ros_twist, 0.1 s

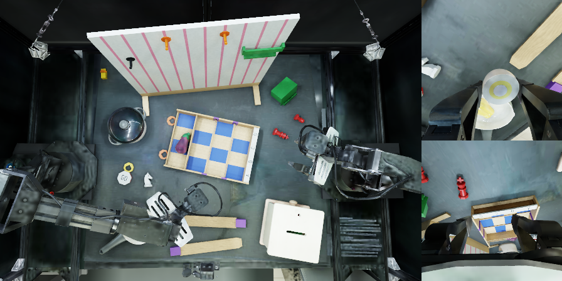R 55 -264 136, 15 55 -82, -93 37 8, 59. L -124 108 91, 1 4 -100, -79 -61 -3, 34. Camera 15 -2 855, 11 -1 -99, 0 -100 1

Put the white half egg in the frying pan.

right_twist: {linear: {x: 0.000, y: -0.006, z: 0.000}, angular: {x: 0.00, y: 0.00, z: 0.00}}
right_gripper: {position: 0.059}
left_twist: {linear: {x: -0.066, y: 0.123, z: -0.033}, angular: {x: 0.05, y: 0.00, z: -0.51}}
left_gripper: {position: 0.000}
